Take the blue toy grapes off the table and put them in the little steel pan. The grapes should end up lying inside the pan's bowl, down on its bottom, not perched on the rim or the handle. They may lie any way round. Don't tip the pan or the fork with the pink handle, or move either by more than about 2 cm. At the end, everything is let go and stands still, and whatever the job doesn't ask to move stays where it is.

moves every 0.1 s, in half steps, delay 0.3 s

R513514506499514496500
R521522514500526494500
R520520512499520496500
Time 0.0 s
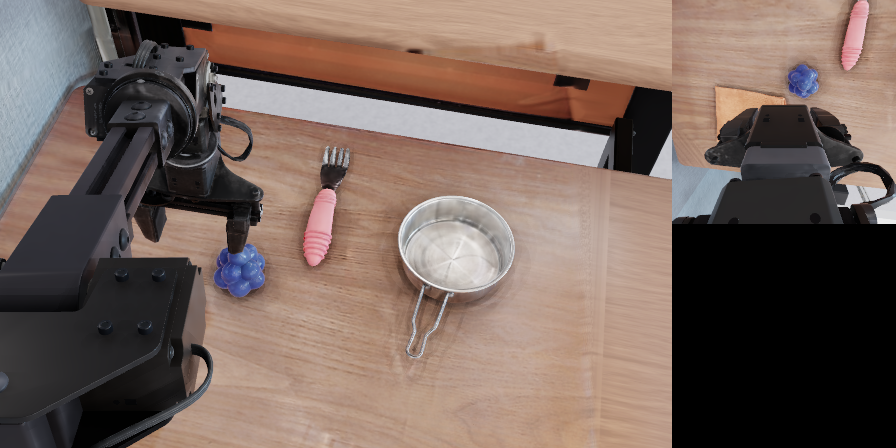C555 R472636344493600501401493513056

R518522509497516495500
R517518513499518496500
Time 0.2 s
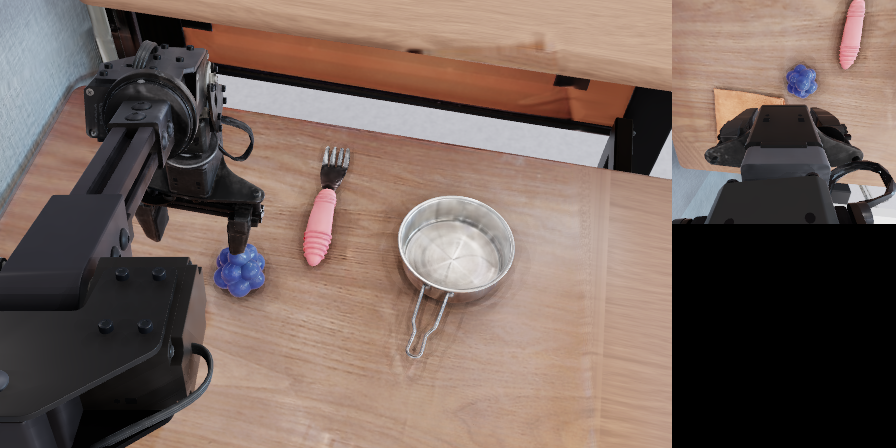C555 R473637344495600501402495518056

R513518512499516496500
R514514510499514496500
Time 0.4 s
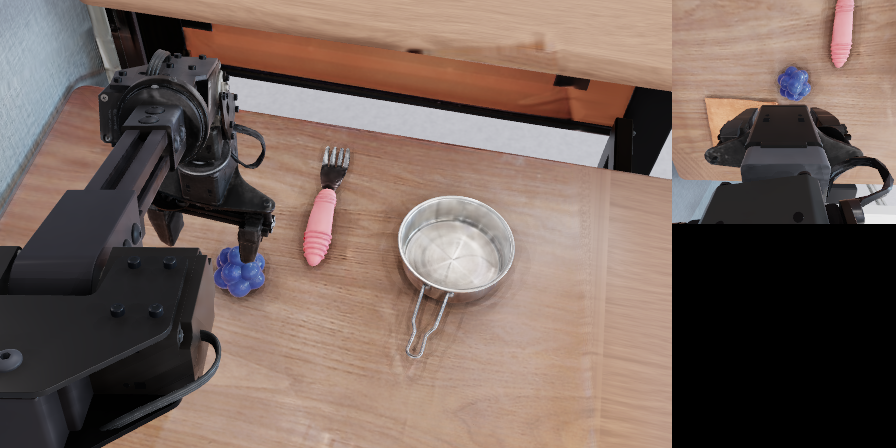C555 R475639344496600500403496524056

R510512509501510496500
R506508510501508498500
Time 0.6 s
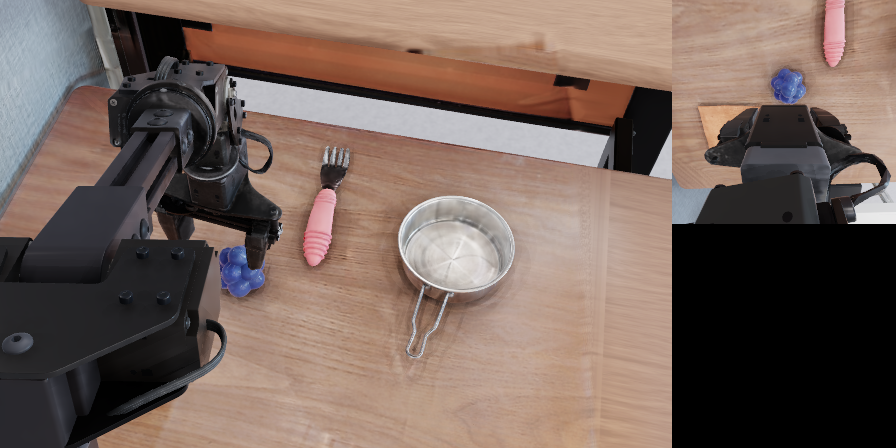C555 R476641345498600499405498530056

R502508507
R504510507
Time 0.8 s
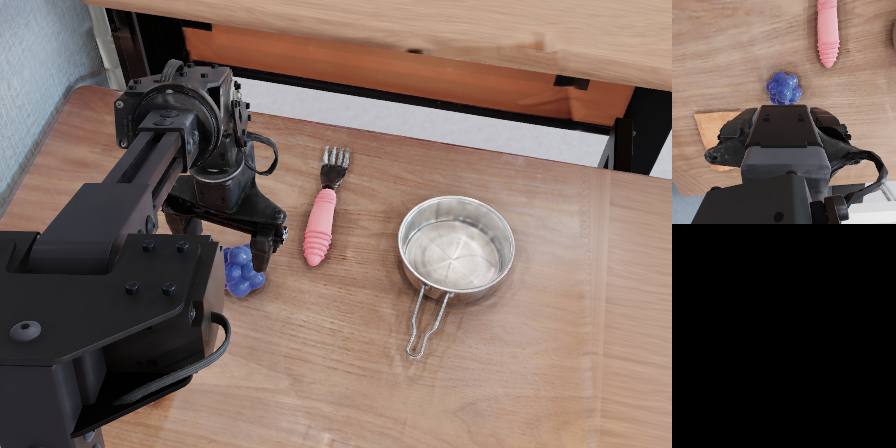C555 R478643345499600498406500533056

R504514507
R503510505
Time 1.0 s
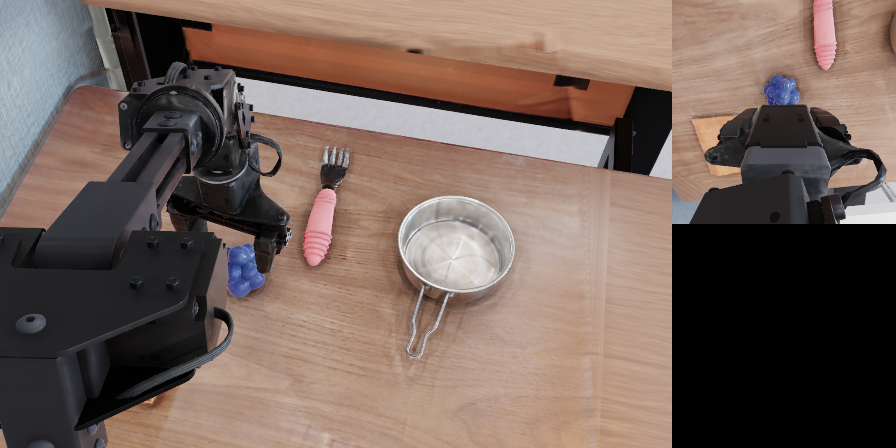C555 R478643345500600498406500535056

R500502506
R500500506
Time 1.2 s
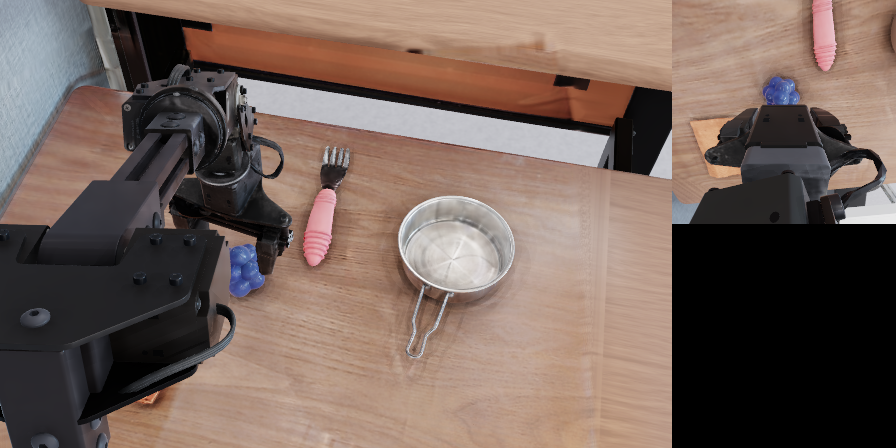C555 R478644346500600498406500535056

R500500506
R501500504
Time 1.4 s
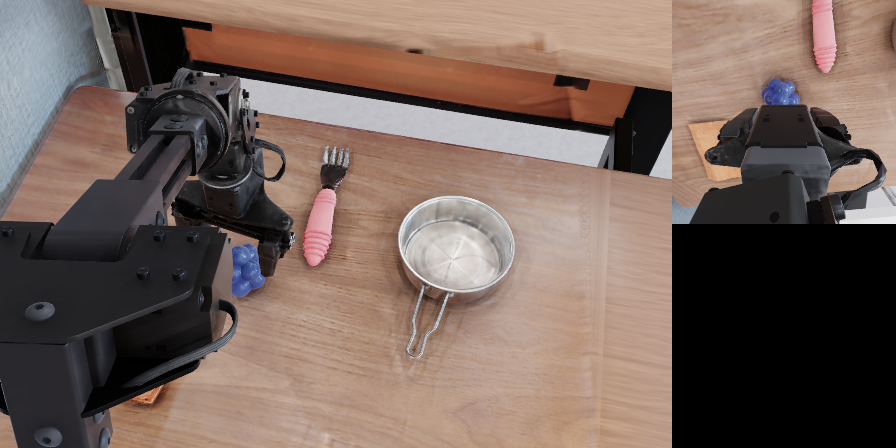C555 R479645346500600498406500535056

R501500504
R501500504
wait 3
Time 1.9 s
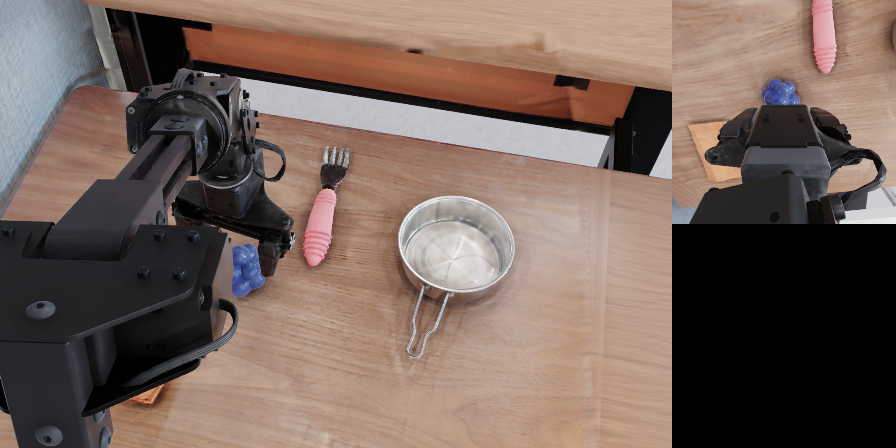C555 R479645346500600498407500536056

hold
R496514499
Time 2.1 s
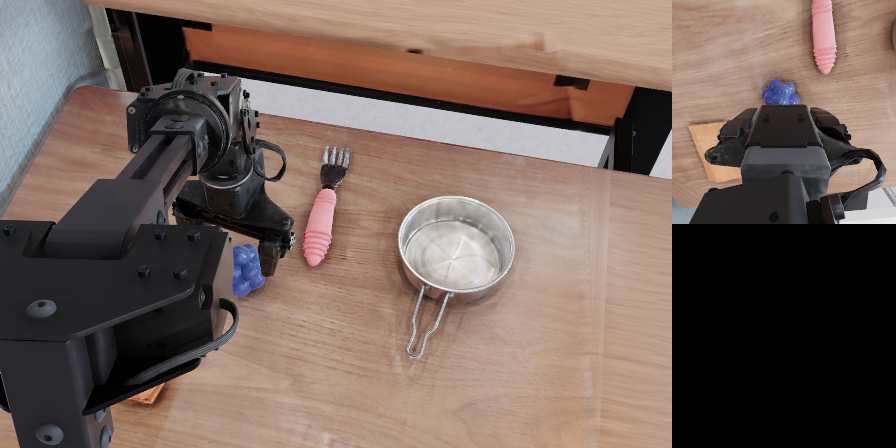C555 R479645346500600498407500536056

R496528499
R495526497
R495522497
R495522497
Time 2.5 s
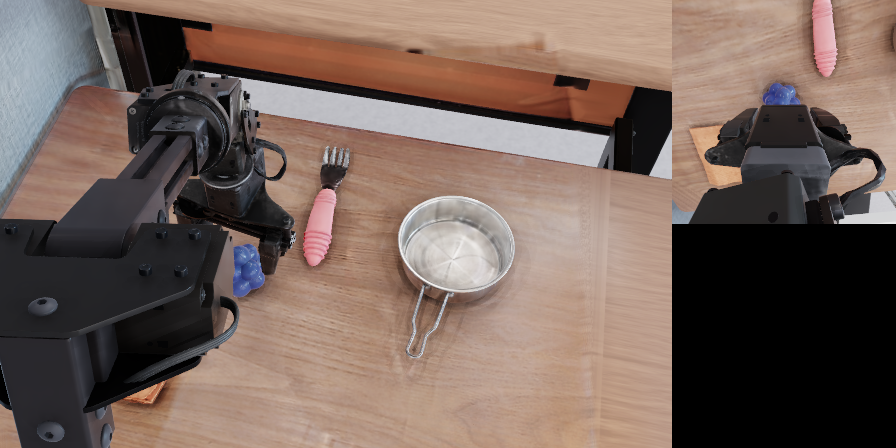C555 R479647347500600500407500536056

R495520495
R495522495
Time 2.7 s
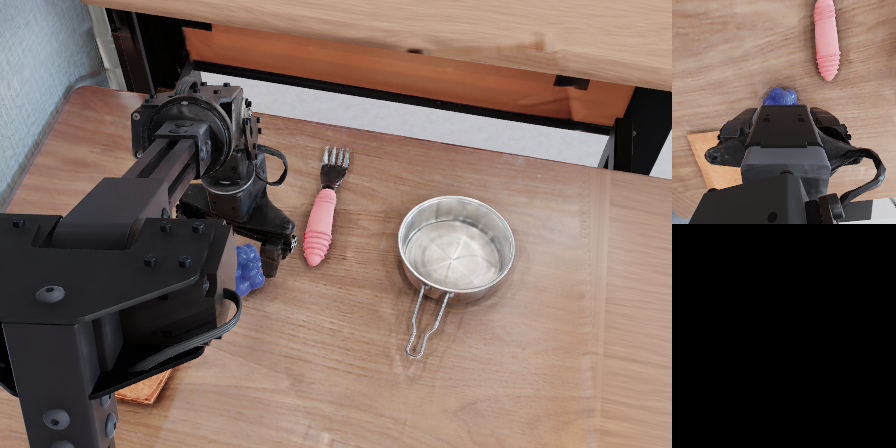C555 R479648348500600501407500537056

R495512495
R496514493
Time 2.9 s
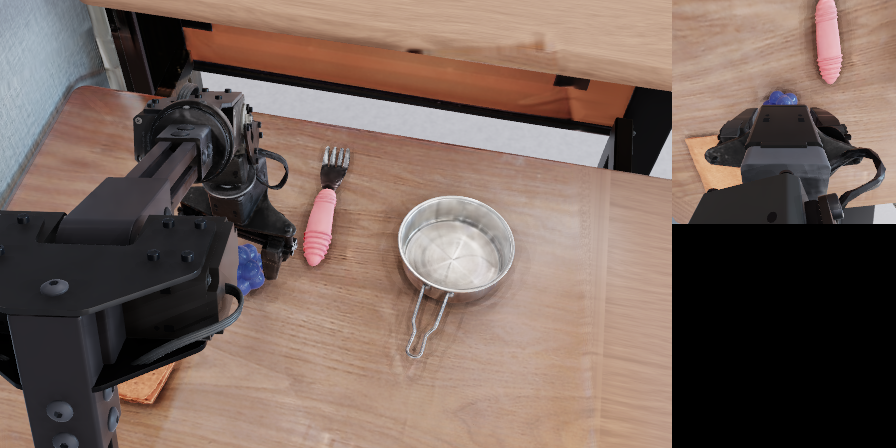C555 R479650348500600501407499537056

R497514497
R497518495
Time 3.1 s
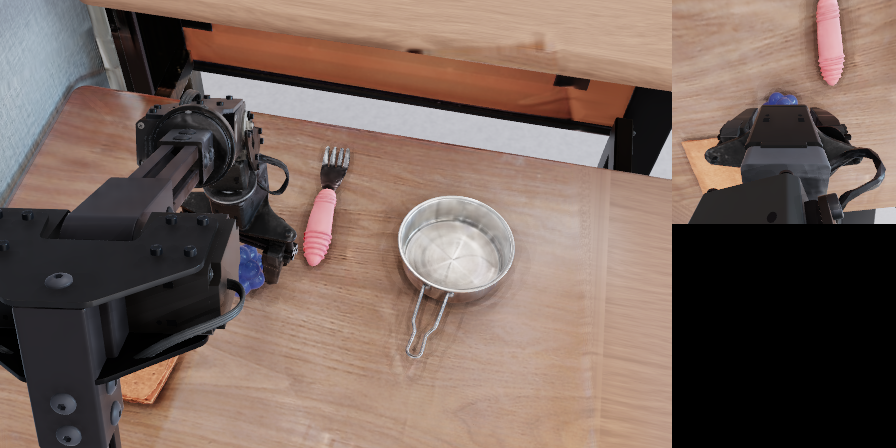C555 R479652348500600501407500537056

R497514495
R495508495498498499460
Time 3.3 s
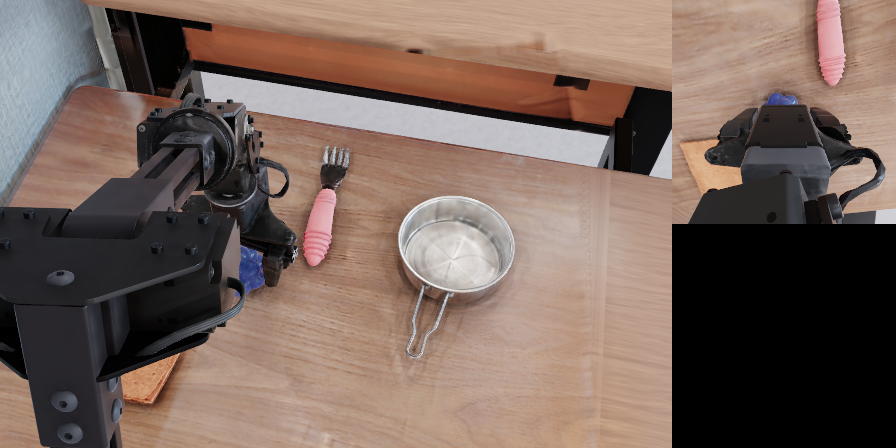C555 R479653348500600501407499537056

R495504497500498500460
R497502495500498500460
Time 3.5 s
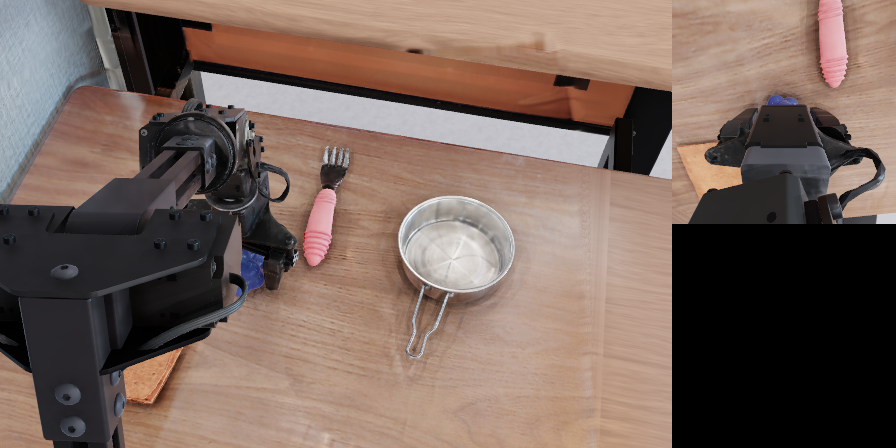C555 R479654348500600501407500537056

R498504493498498499460
R497504495498500501460
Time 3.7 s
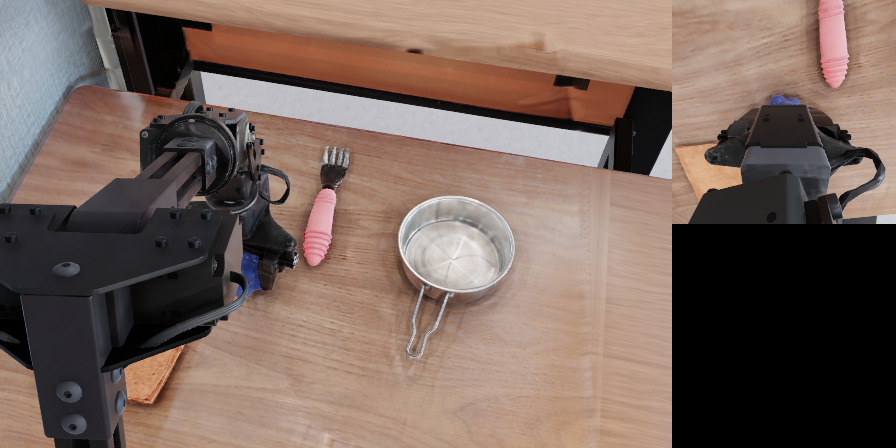C555 R479654348500600501407500537046

R497502495
R497502497
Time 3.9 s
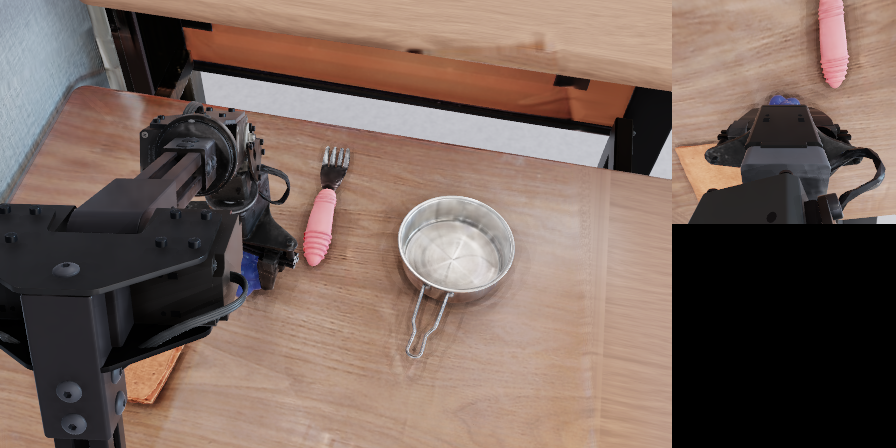C555 R479654348500600501407499537046

R497502495
R499502498
hold
R498472499
R501442498
R522420504
R546404514506500500490
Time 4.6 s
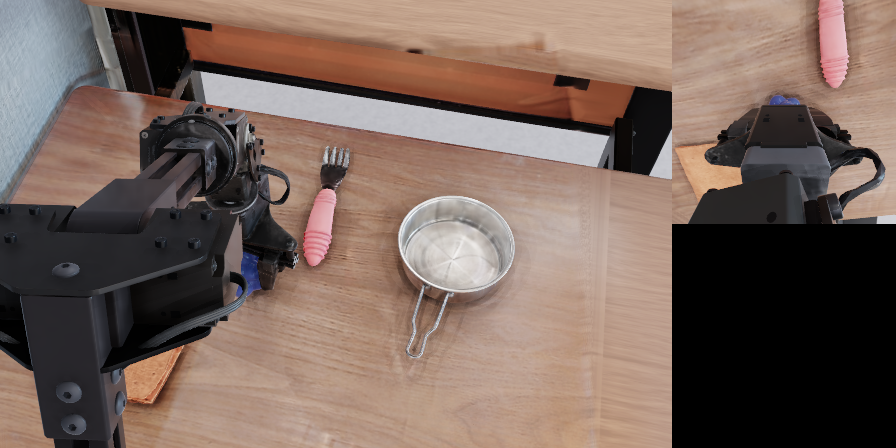C555 R479654348500600501407500537046

R564436517506500500490
R582466518508504500490
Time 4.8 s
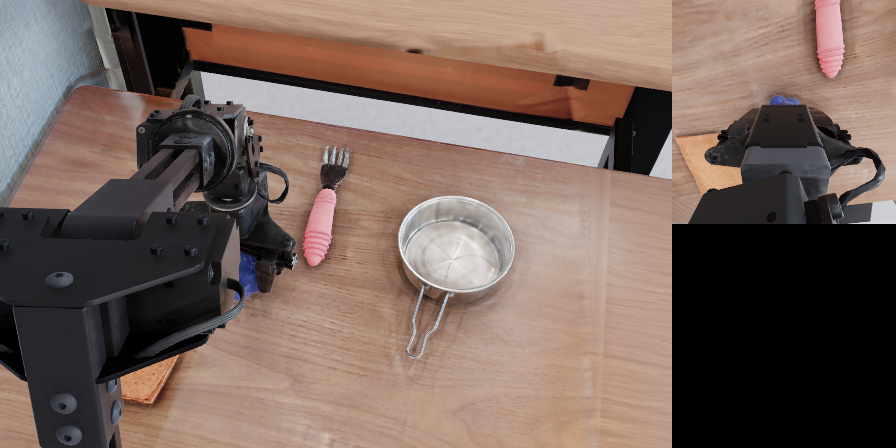C555 R479651345500600496407501537046

R582484512
R582488510
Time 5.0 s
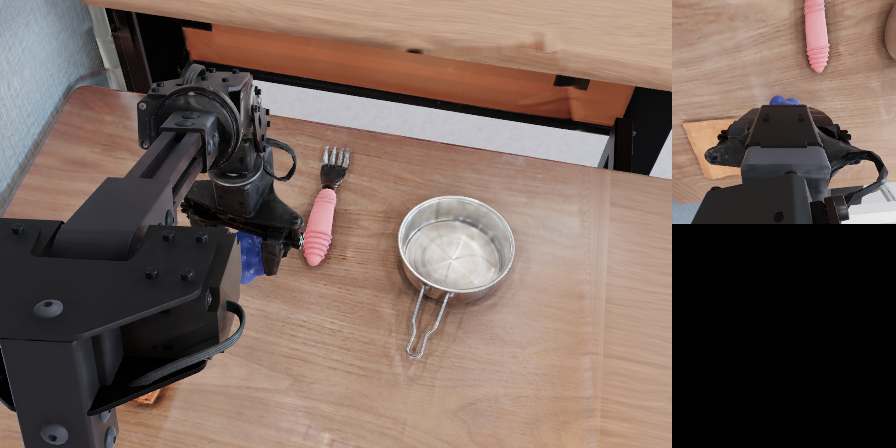C555 R482643346499600497406501535046

R582494510
R580496509
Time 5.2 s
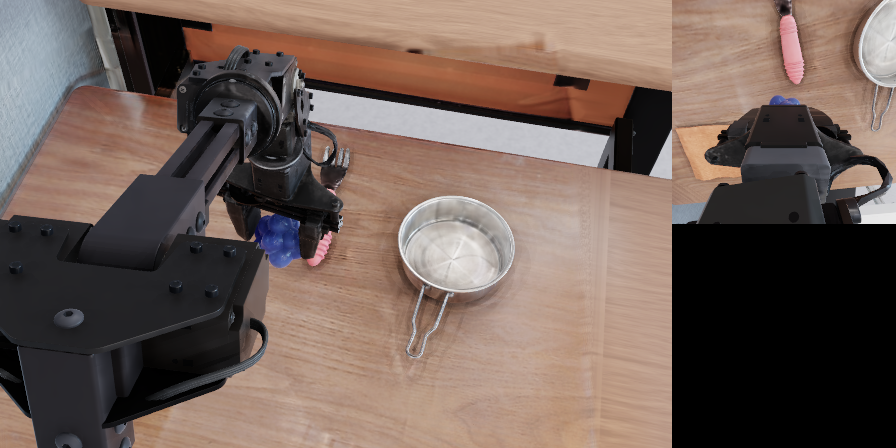C555 R490641347500600499406500535046

R582496510
R580496509
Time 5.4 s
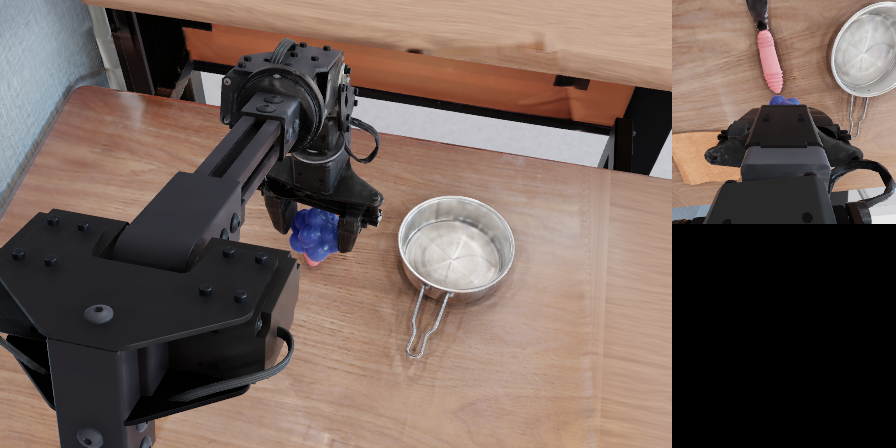C555 R497640348500600500406500535046

R572496509
R552496506
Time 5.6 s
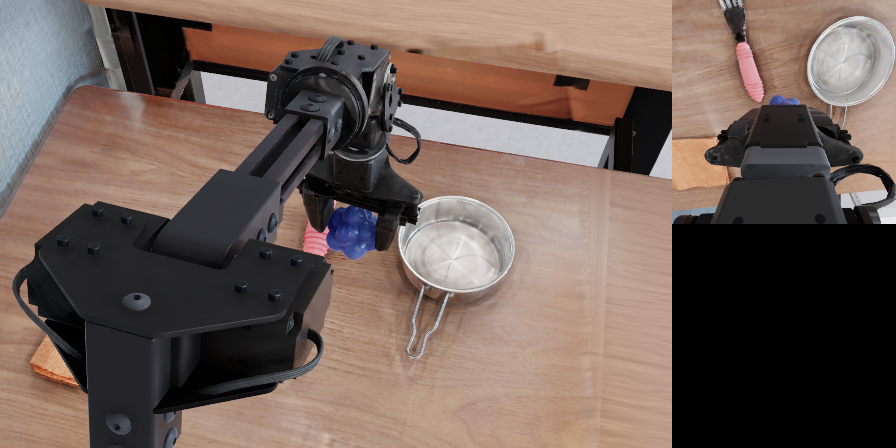C555 R504640349500600499406500535046

R542498505
R540500505
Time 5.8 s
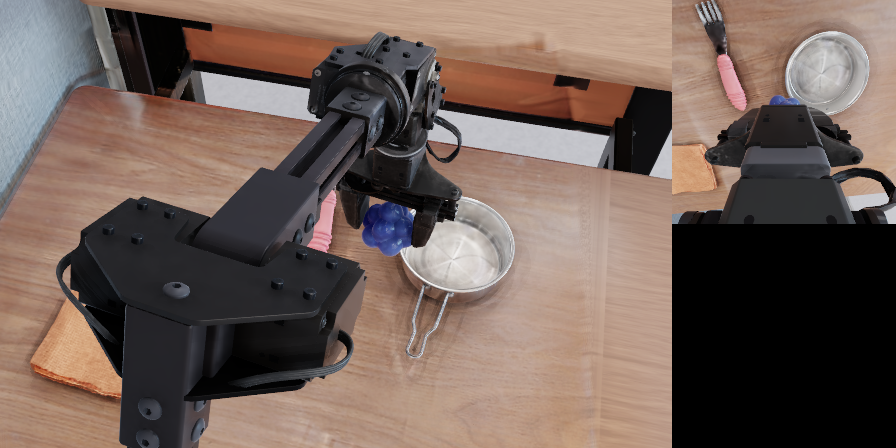C555 R511640350500600499407500536046

R538500504
R534500503
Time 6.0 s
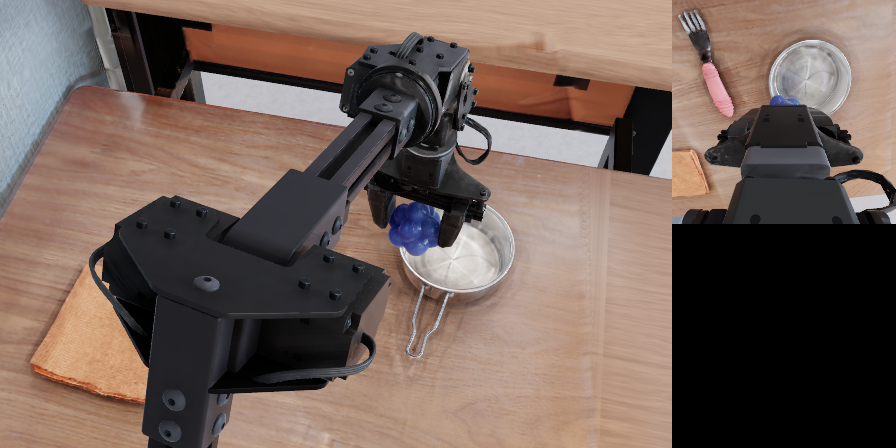C555 R516641350500600499407500536046

R528500503
R520498503
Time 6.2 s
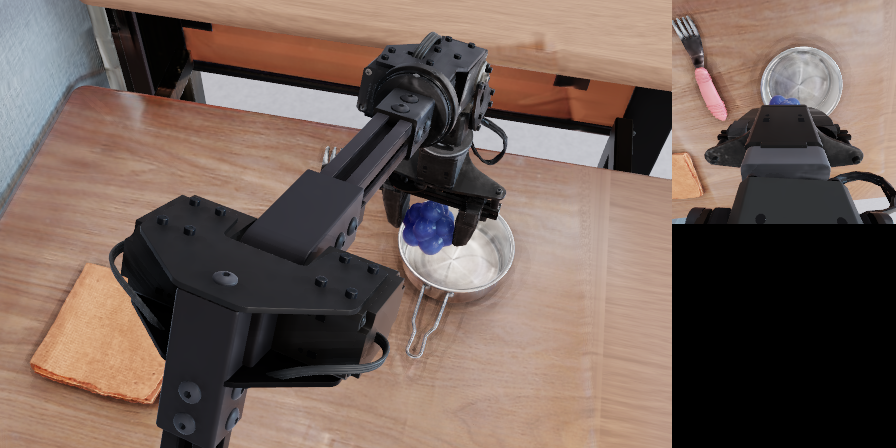C555 R519641350500600499407500536046

R514500502
R514504504
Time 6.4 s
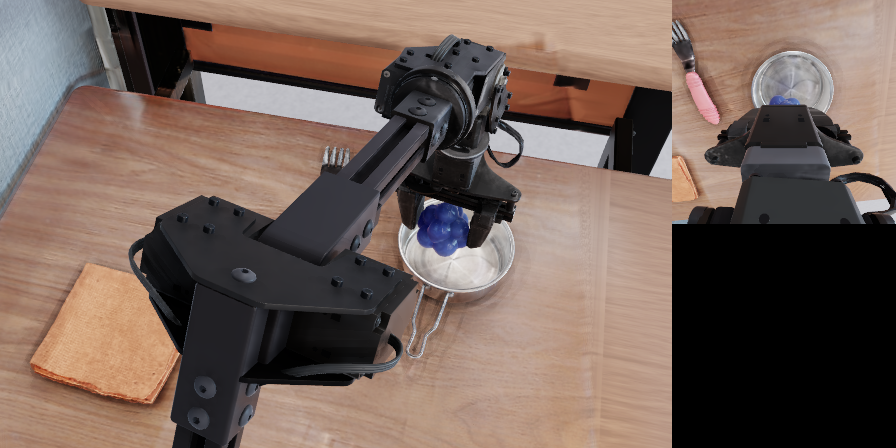C555 R522642350500600499407500536046

R514506504
R514508504
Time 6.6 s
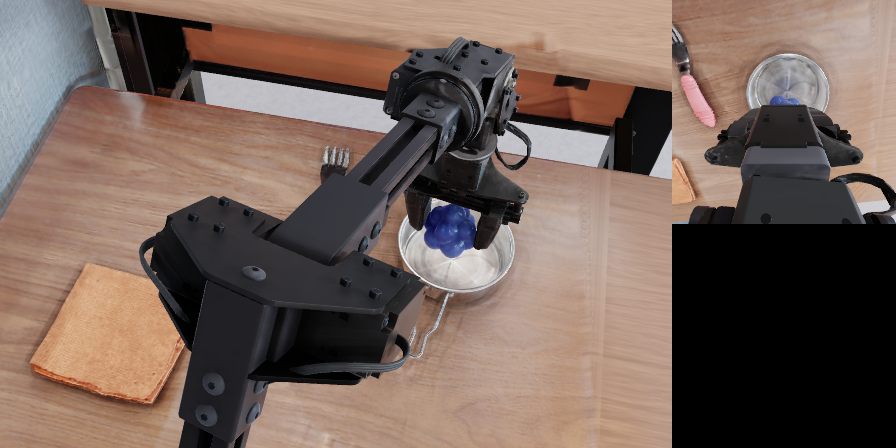C555 R523642350500600499407500537046

R514502504
R512498503
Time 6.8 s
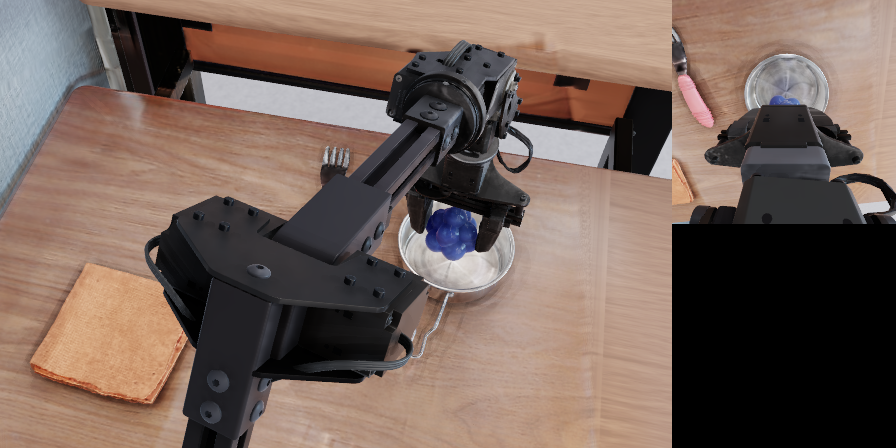C555 R523643350499600498407500536046

R511494505
R509492505
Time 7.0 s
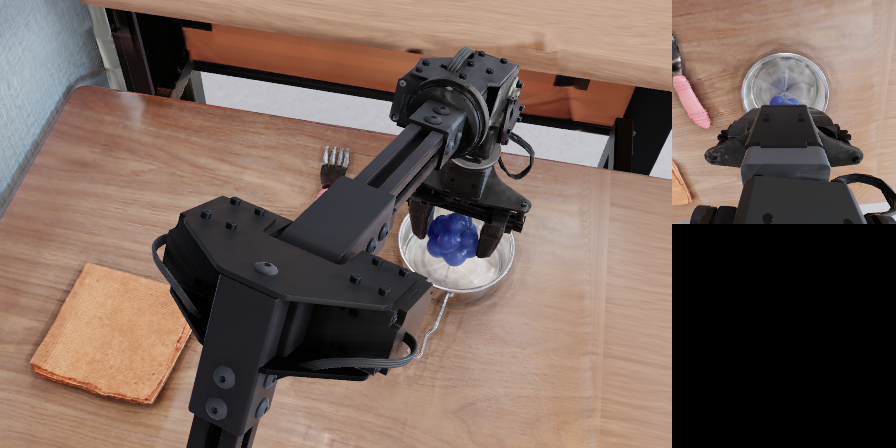C555 R523645350499600497407500536046

R507492506
R509492505
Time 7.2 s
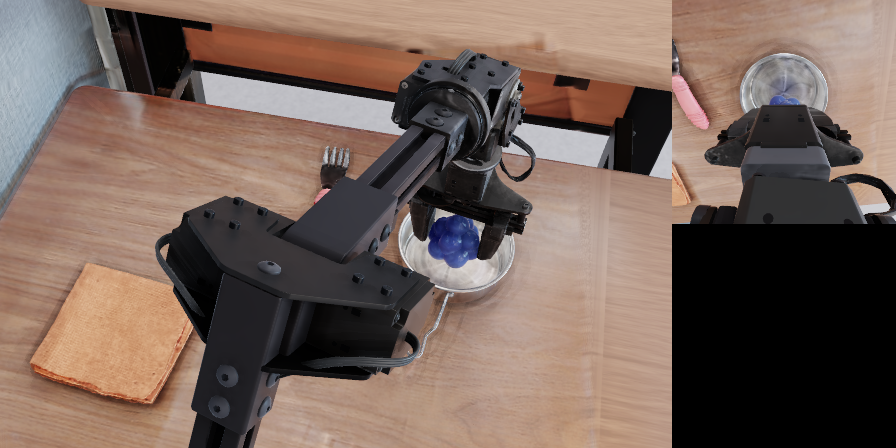C555 R524645350499600497407500536046

R505496503
R501496502
hold
